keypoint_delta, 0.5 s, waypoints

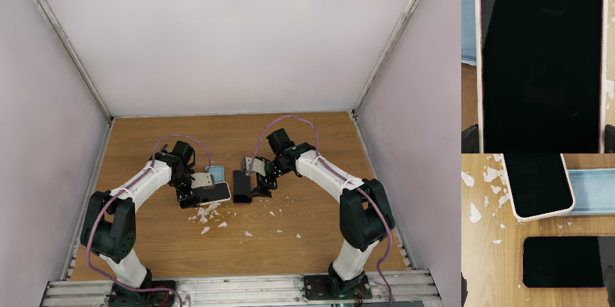R 54 823 441, -66 75 -2, -3 1 100, 88. L -143 876 422, 26 96 4, 25 -3 -97, 76. Camera 952, -1 82 57, 100 2 0

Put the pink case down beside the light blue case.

R484513503479476495479478504 L503486516503494528544492454
